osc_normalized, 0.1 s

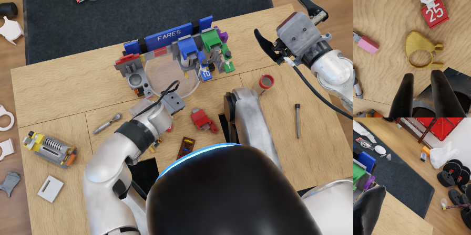R 330 -270 469, 96 7 -28, 21 -82 53, 85. L 255 60 222, -8 12 -99, -94 -34 3, 20. Camera 118 34 942, 21 -9 -97, -38 -92 0

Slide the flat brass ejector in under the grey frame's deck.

[0.000, 0.000, 0.000, 0.000, 0.000, 0.000, -1.00, -0.013, -0.006, -0.005, -0.033, 0.001, -0.083, 0.56]
